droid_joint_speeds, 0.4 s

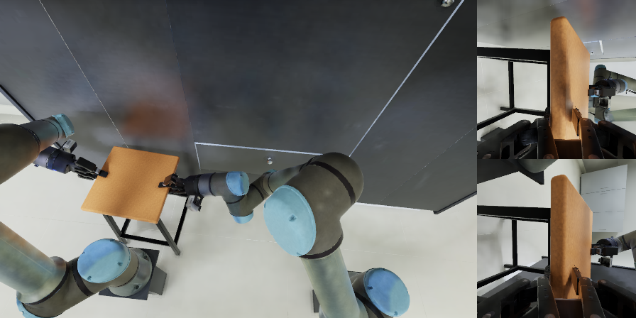R joints 135 -51 113 -210 -55 71, 277 306 334, 7 90 -42, 3 42 91, 34. L joints 126 -73 112 -76 -133 -116, 294 540 340, -7 -90 -42, -3 -42 91, 35. Camera -104 19 1160, 54 3 -84, 10 -99 3

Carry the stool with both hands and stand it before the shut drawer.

[-0.02, -0.14, 0.04, 0.11, 0.01, -0.01, 0.62, -0.02, -0.11, -0.03, 0.13, -0.01, -0.01, 0.61]
